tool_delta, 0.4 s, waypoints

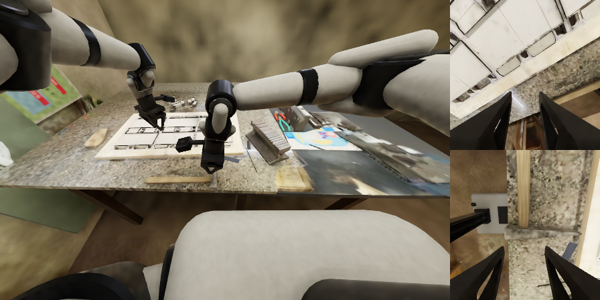R -50 358 274, -17 98 1, -1 -2 100, 54. L -287 316 449, 0 100 0, 84 0 -54, 37. Base. Camera 468, 0 72 70, 100 0 0

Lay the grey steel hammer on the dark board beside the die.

R500498499500500500501 L500500500500500500501 B500500500
